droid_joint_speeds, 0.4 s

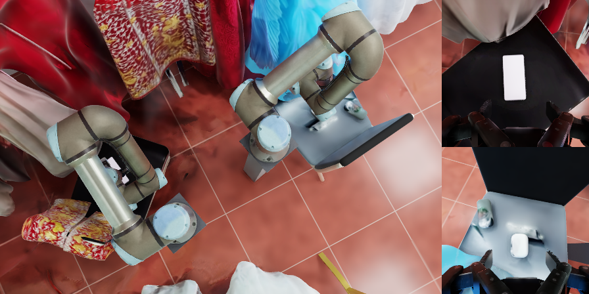R joints -6 -28 136 -200 -109 -100, 6 -590 593, -33 2 -94, -7 100 4, 88. L joints 81 -16 141 -222 -89 -182, 337 312 562, 13 -2 -99, -12 -99 0, 88. Camera -143 136 2888, 12 -11 -99, -66 -76 0

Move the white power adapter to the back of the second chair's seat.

[-0.06, 0.68, -0.36, -0.41, -0.01, -0.09, 0.00, 0.02, 0.44, -0.39, -0.06, 0.01, -0.07, 0.00]
